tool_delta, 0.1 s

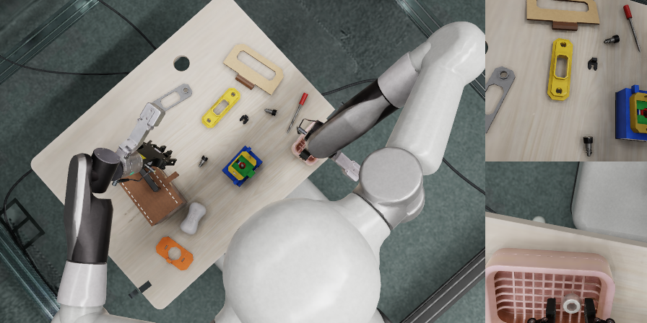R 193 1380 128, 0 100 1, -60 1 -80, 28. L -204 1231 102, 40 89 24, 79 -20 -58, 14. Camera 1421, 0 100 6, 100 0 0

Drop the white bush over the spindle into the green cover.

R500501508500500500499 L500500500500500500499
